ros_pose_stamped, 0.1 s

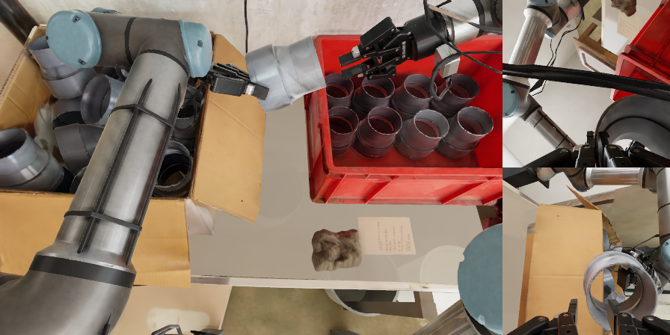R 598 -57 423, -17 91 -39, 0 40 92, 36. L 522 111 440, -28 -94 -18, 78 -11 -61, 8. Camera 169 111 890, 40 3 -91, 3 -100 -2
right_pose: {position: {x: 0.5984, y: -0.0572, z: 0.4225}, orientation: {x: 0.045, y: -0.832, z: -0.548, w: 0.072}}
right_gripper: {position: 0.0360}
left_pose: {position: {x: 0.5215, y: 0.1108, z: 0.4403}, orientation: {x: 0.431, y: 0.638, z: -0.609, w: 0.193}}
left_gripper: {position: 0.0084}

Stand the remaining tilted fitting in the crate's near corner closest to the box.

right_pose: {position: {x: 0.5975, y: -0.0555, z: 0.4247}, orientation: {x: 0.047, y: -0.832, z: -0.548, w: 0.070}}
right_gripper: {position: 0.0364}
left_pose: {position: {x: 0.5214, y: 0.1107, z: 0.4392}, orientation: {x: 0.429, y: 0.638, z: -0.610, w: 0.192}}
left_gripper: {position: 0.0000}
